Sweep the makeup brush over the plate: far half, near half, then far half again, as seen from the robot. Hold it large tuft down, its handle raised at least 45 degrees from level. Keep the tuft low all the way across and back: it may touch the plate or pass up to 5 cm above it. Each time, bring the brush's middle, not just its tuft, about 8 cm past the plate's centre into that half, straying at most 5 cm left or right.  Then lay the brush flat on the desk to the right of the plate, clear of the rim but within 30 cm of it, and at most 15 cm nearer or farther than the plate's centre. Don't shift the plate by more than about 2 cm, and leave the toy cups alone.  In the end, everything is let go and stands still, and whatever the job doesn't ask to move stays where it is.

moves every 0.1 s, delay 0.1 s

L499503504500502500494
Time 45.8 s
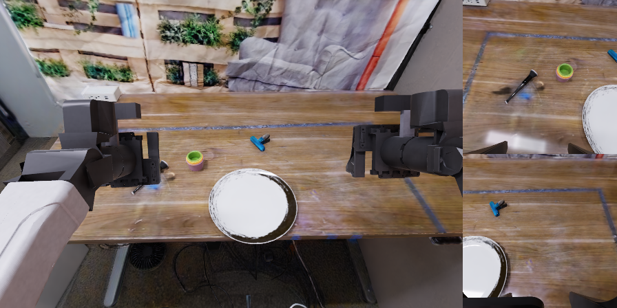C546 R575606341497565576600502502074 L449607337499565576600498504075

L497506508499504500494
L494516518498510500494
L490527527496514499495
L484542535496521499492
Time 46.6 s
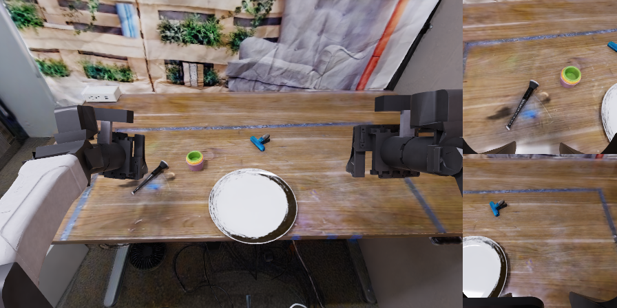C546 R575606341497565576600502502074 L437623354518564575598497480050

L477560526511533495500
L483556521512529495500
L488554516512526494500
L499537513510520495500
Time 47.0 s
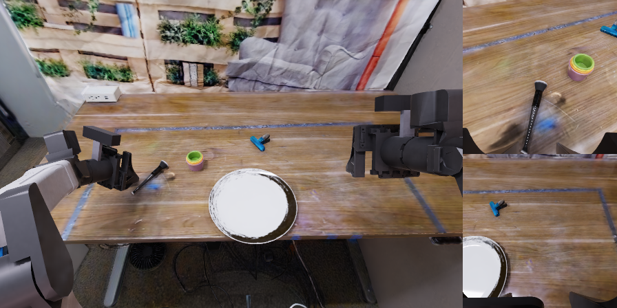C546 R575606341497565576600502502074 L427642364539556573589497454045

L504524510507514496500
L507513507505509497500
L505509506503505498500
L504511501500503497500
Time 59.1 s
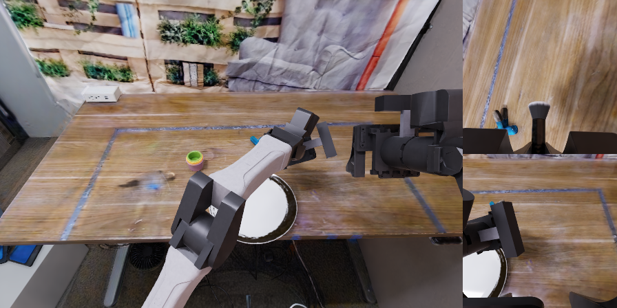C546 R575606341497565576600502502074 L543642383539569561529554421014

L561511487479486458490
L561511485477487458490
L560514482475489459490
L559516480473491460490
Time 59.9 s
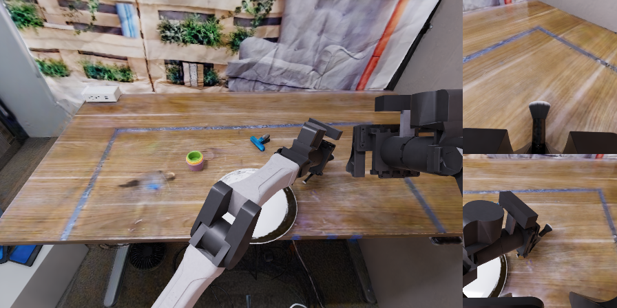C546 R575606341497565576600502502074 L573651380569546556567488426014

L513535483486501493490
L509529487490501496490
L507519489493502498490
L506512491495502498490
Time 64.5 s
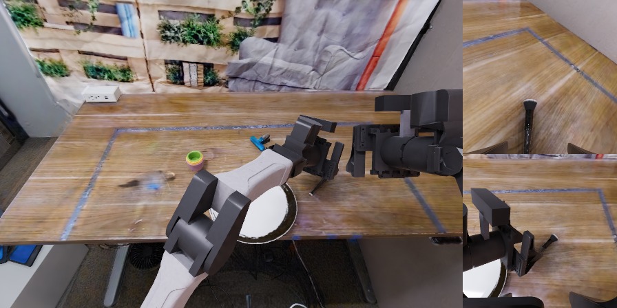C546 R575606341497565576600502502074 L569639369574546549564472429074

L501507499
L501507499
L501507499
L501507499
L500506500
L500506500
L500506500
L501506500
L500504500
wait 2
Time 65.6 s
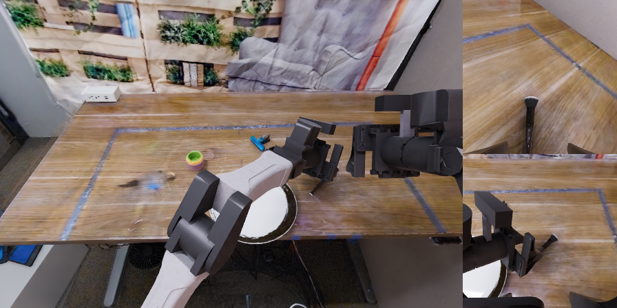C546 R575606341497565576600502502074 L569642369574547548565472429074

L500498500
L500498500
L500498500
L500498500
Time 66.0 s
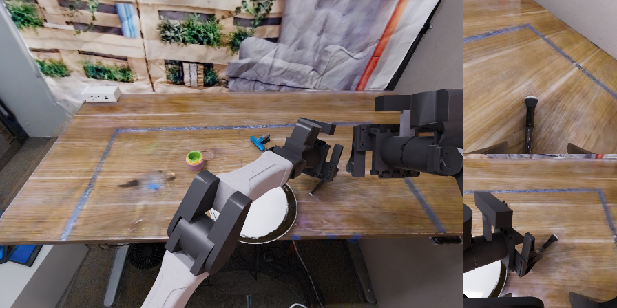C546 R575606341497565576600502502074 L569642369574547548565472429074

L500498500
L500498500
hold
L500498500
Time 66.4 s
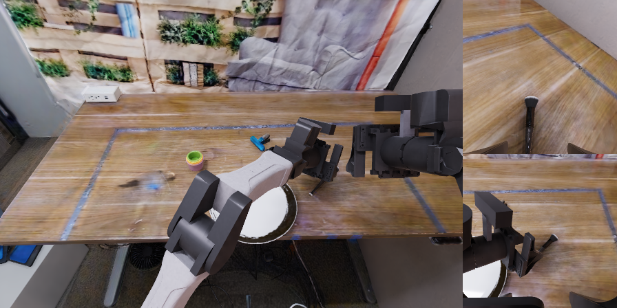C546 R575606341497565576600502502074 L569642369574547548565472429074

hold
hold
hold
hold
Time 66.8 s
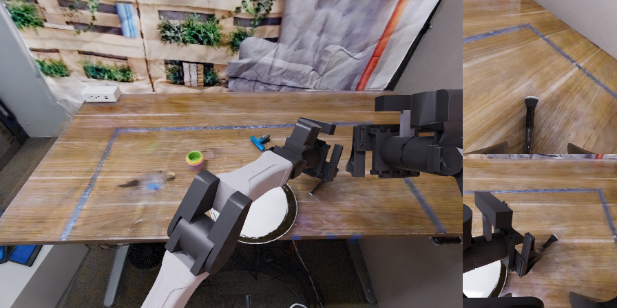C546 R575606341497565576600502502074 L569642369574547548565472429074

done
